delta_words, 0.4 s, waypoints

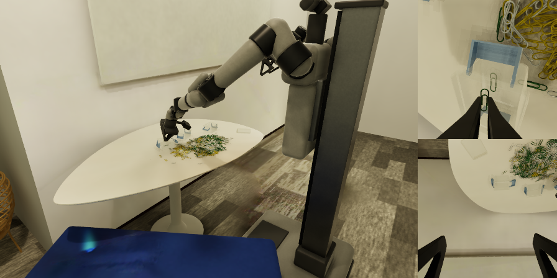R 286 180 1329, -45 82 34, -59 1 -81, 90. L -218 498 1222, -30 92 24, 39 35 -85, 7. Camera 540, 0 38 93, 100 0 0

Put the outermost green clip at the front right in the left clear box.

L right 1 down 1 away 1 cw 1 open 10
